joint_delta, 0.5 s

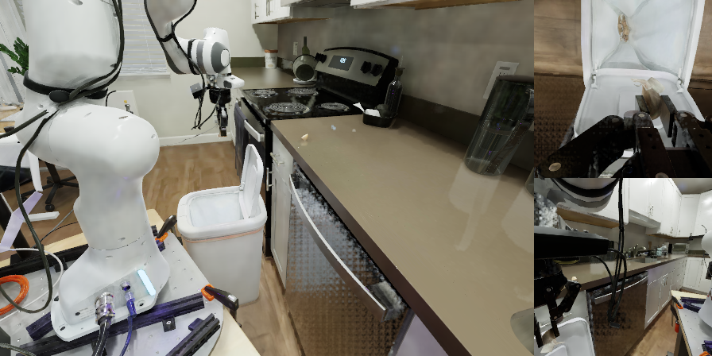R joints 26 13 12 -120 -3 133 62, 449 362 17, -1 1 -100, 36 93 0, 18. Camera -23 -494 352, 55 68 -49, 78 -63 0

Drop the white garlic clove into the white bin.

R566675464486420688637482
